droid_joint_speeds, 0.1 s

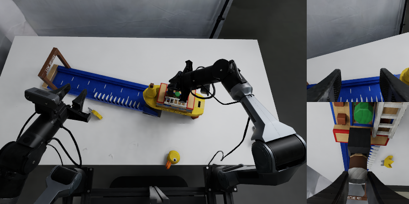R joints 32 94 -72 40 57 97, 333 -90 208, 19 62 -76, -97 21 -7, 20. L joints -23 40 -50 3 35 2, 237 220 349, 90 -29 -33, -33 -94 -8, 46. Camera -6 2 851, 38 -2 -92, -1 -100 2

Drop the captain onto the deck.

[-0.01, 0.00, -0.01, 0.00, 0.00, -0.01, 1.00, 0.00, 0.00, 0.00, 0.00, 0.00, 0.00, 0.54]
